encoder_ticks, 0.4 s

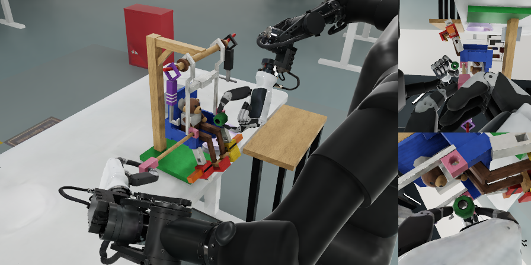R joints 76 -28 1 91 113 -43 -6, 384 15 195, 61 75 -25, -53 16 -83, 32, tips -3 103 203, -6 158 209, -16 119 142, -33 121 143, -50 129 144. L joints -23 45 -54 -65 64 -28 -22, 433 260 177, -3 -99 -15, 100 -3 -3, 19, tips 40 112 198, 44 155 201, 41 120 137, 59 123 134, 77 131 132. Camera -9 727 686, 46 -70 -55, -83 -55 1
2915,1731,2064,3087,3334,1555,1982,32,-3,103,203,-6,158,209,-16,119,142,-33,121,143,-50,129,144,1788,2556,1438,1313,2775,1725,1799,19,40,112,198,44,155,201,41,120,137,59,123,134,77,131,132

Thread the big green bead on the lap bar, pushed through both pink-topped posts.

2935,1778,2013,3002,3312,1578,1914,0,-3,103,204,-6,158,209,-16,119,142,-33,122,143,-50,129,144,1801,2553,1434,1266,2760,1750,1837,0,40,112,198,44,154,201,41,120,137,59,123,134,77,131,132
